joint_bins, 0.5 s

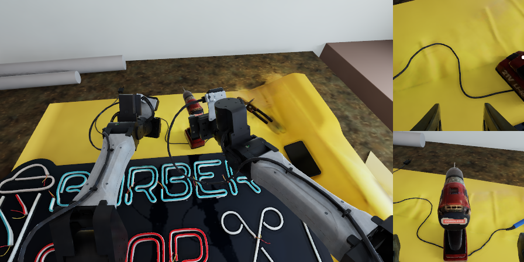R joints 22 111 95 -4 9 2, 557 -29 269, 91 21 -35, 23 -97 2, 97. L joints -4 134 124 -32 10 8, 631 155 165, 72 -23 -65, -30 -95 0, 36. Camera 115 49 706, 65 -7 -76, -10 -99 0

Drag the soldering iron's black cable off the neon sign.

128 129 130 126 128 128 255 129 128 132 123 129 128 94
